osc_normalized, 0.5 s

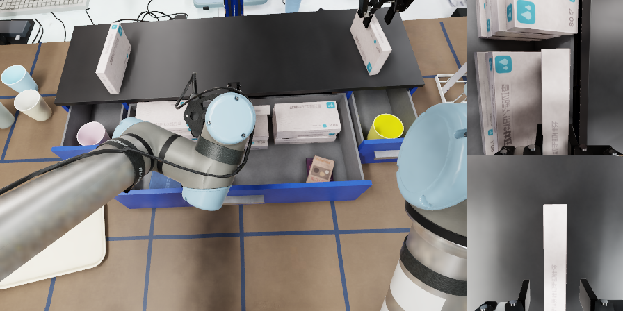R 778 -360 251, -1 0 -100, 13 -99 0, 50. L 592 -3 166, 57 0 -82, 82 0 57, 22. Camera 177 -20 808, 41 4 -91, -2 -100 -5

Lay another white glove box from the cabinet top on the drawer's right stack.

[-0.004, 0.000, -0.101, 0.002, -0.004, -0.003, 0.78, 0.023, 0.000, -0.032, 0.000, 0.000, 0.000, -0.25]
